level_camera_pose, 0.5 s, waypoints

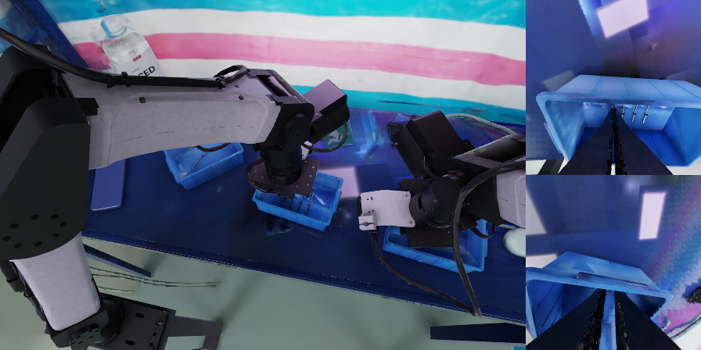R 196 532 169, 2 99 13, 4 -13 99, 14. L -13 528 236, 0 100 0, 94 0 -33, 3. Camera 550, -10 88 46, 99 11 0
R549633292502599513504487599014 L497632309500600500594500467003

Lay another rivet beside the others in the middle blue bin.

R549634292501599513504487599000 L496633309499600499594501466000
